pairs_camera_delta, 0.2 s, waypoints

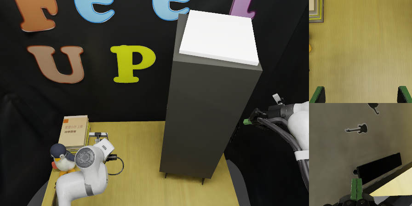R 430 87 1054, -62 19 76, 64 68 36, 0. L -257 270 1118, -5 23 97, 100 -1 5, 91. Camera 1418, 4 -70 -71

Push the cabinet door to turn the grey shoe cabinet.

R: position x=-29 y=-19 z=-8 rotation rx=-3.1 ry=-5.3 rz=+7.9 grip=-1
